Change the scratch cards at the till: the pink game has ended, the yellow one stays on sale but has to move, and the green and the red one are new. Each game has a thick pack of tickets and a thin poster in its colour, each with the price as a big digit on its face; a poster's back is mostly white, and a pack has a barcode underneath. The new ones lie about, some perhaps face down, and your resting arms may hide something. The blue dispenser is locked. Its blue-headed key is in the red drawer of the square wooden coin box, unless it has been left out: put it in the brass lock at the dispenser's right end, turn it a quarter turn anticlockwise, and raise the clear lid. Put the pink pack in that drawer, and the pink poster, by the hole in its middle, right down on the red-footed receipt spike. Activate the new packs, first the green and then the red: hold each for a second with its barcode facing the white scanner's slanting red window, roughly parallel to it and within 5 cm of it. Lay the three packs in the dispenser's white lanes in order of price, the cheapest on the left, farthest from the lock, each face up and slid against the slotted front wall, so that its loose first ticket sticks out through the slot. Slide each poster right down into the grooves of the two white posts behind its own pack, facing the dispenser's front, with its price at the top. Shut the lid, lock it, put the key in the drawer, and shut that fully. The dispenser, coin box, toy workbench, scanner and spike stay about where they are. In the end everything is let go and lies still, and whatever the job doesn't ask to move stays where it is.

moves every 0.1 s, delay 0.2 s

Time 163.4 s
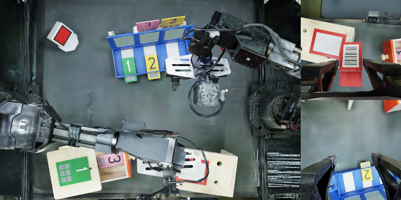C587 R529652265491586450400490501061 L519659214510594469600491504044

R473485490485503503500 L481480511513501498490
R472484489485503503500 L480479510514502498490
R468482488483503503500 L477479513517503499490
R473484489486503503500 L481481511514502499490
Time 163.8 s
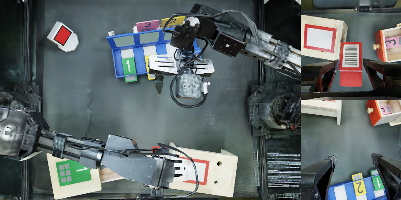C587 R519650262488576436401489506061 L512655217509598484600491498044

R472482489484503503500 L480480510514503498490
R467480487482503504500 L477480513517503498490
R474482489485503503500 L481481511514502498490
R473481488485503503500 L480481510514503498490
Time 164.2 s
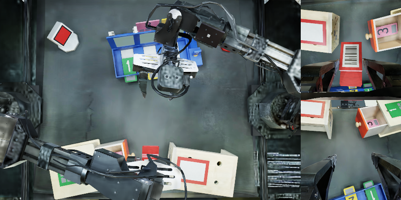C587 R507647258484560422401490512061 L504650220507600505599493492044

R468478486482503504500 L477480513517504499490
R474480488485502504500 L481482512514503499490
R473479486484501504500 L480481511514503499490
R469477483482502504500 L478481514517503498490
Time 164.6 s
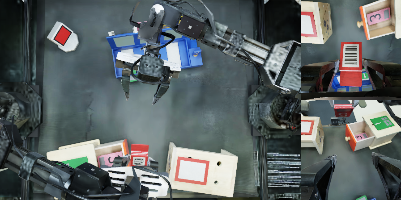C587 R498644257480547414402491518061 L498647221507598519599496486044

R475479485486501503500 L482483513514502498490
R473478483485501504500 L480482511515503498490
R469475483483502504500 L478481514518503499490
R476478485486502504500 L482483512514502499490
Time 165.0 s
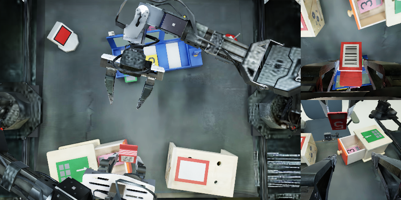C587 R488641254477531408403493522061 L491643224508593535598499481044

R481479482489501504500 L481483511514502498490
R485480480491501503500 L480483513515503498490
R486481480493500503500 L482483513515502499490
R492483482496500503500 L484485510513502499490
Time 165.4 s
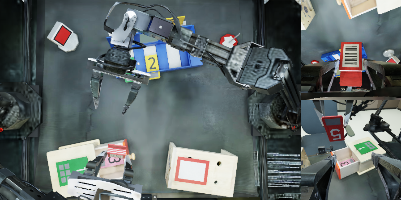C587 R479640249474516405404495526061 L483638227510585552597503477044

R497483485497500503500 L486487510511501499490
R499484488 L488488510510501498490
R501485490 L491489509508501498490
R501485490 L492490507507501498490
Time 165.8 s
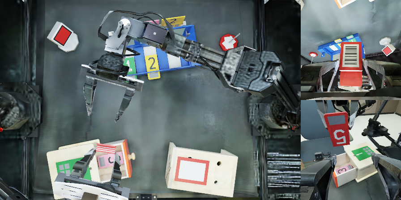C587 R477639246473514405404495526061 L479635229511578562596507475044

R502486490 L494491507506500499490
R502486491 L495492506505500499490
R503485492 L495492507505500499490
R503486493 L494492507506500498490
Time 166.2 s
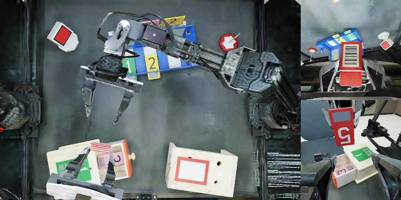C587 R476639246473514405404495527061 L477634229511575565596508474044

R503485493 L495492506505500498490
R503486493 L497493505503500498490
R503486494 L499494505
R503487496 L500495504
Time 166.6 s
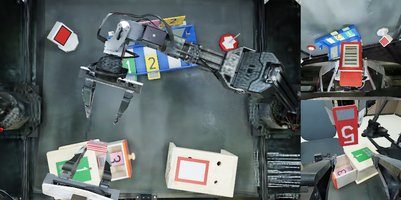C587 R476639245473513404404495526061 L475633230512572568596509473044

R502490498 L500495504
R501495499 L500495504
L500495504
L500497503
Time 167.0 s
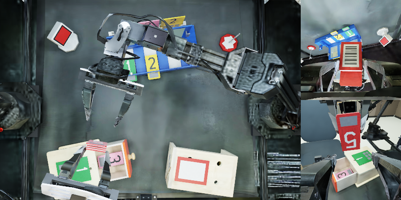C587 R477636244473512404404494526061 L475632230513572568596509473044

L500498502
hold
hold
hold
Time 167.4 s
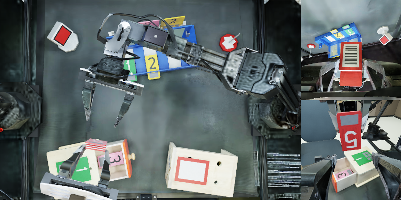C587 R477636244473512404404494526061 L475632231513571569596508473044

R500499498500499500500
R500498496
R498497491501497502500
R497496487501495503500
R496499484501494502500
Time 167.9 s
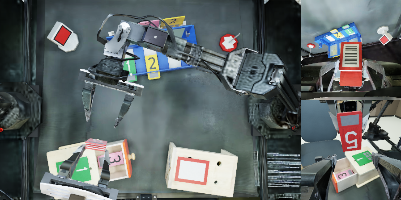C587 R477634242475512404403492524061 L475632231513571569596508473044

R495504482500495501500
R495507484500497500500
R495508486
R494509490
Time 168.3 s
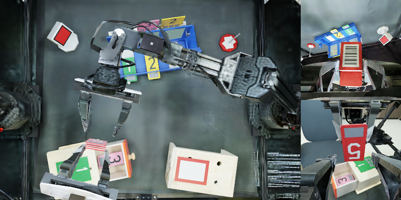C587 R477632236480512403402490519061 L475632231513571569596508473044

R494509493
R495509495
R495510495
R495510495
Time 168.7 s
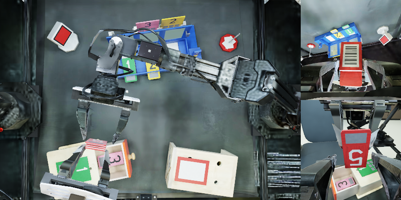C587 R476632233480512403402490519061 L475632231513571569596508473044

R496510494
R496510494
R497510497
R497509499
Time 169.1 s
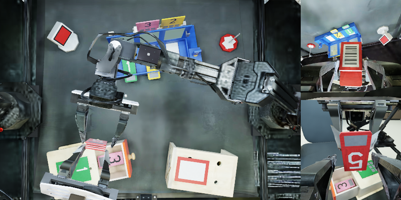C587 R475633231480512403402490519061 L475632231513571569596508473044

R497508501
R497508501
R497508501500500500470
R497508501500500500470
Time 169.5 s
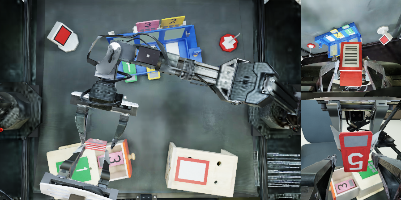C587 R475633231480512403402491519055 L475632231513571569596508473044

R499507500500499500482
R499506500500499500489
R499505500501499500489
R500505499501500499489
